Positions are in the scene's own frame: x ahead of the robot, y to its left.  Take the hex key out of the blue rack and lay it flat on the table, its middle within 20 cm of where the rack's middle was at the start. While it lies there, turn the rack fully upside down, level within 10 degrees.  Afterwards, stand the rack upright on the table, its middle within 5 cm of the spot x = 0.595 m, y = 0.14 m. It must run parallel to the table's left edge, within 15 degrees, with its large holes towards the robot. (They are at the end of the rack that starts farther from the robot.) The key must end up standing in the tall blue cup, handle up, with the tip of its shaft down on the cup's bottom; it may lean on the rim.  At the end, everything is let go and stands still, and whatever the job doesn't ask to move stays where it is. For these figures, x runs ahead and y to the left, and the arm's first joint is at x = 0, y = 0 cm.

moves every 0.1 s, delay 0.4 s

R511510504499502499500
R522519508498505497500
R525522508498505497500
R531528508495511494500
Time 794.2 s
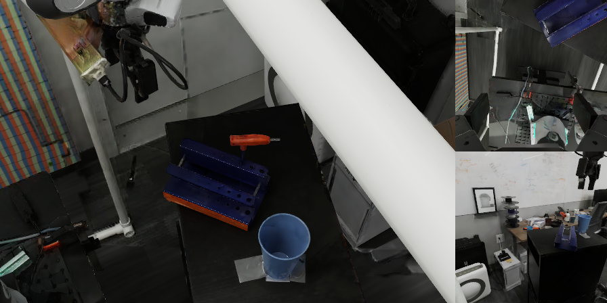C556 R457683401492600503559507419089e371609322

R535530508493517490500
R535529508492522487500
R532528507491524486500
R529526505491524485493
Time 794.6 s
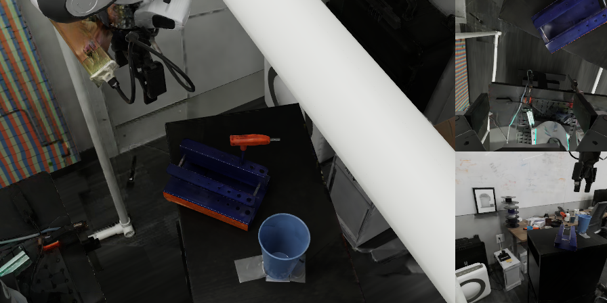C556 R461687403494600503556506418089e374609324

R528524504491524485493
R527523503491525485491
R527522503491525485500
R527521504492525485494
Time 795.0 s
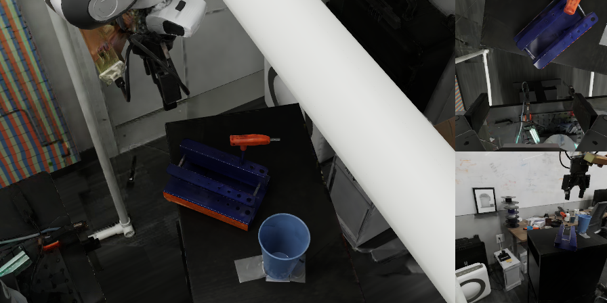C556 R471695406504600496539495408088e379608330

R528519505492525485500
R528518506492525485494
R528518507492524485500
R527517506492525486493
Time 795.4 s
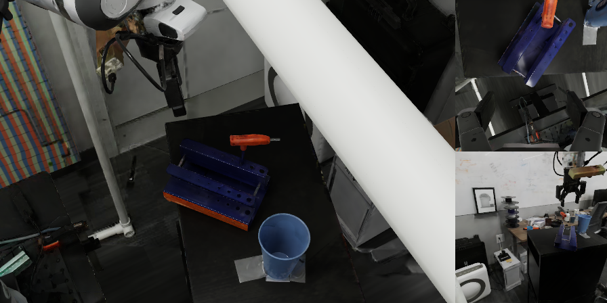C556 R477702407516597484514482403078e384608335

R525516505491525487500
R524515504491526487492
R524515504491526486500
R522514504491525486493
